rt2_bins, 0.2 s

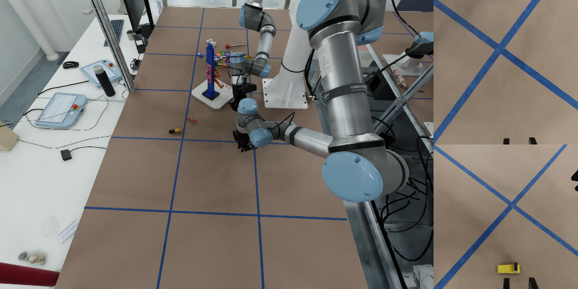R 279 262 76, -12 53 -84, 80 55 23, 24. L 279 484 72, -2 -2 -100, -60 80 -1, 23. Camera 383 1114 1006, 2 -57 -82, -100 -4 0

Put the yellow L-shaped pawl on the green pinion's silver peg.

0 128 128 128 128 128 128 186 128 128 128 128 128 128 187
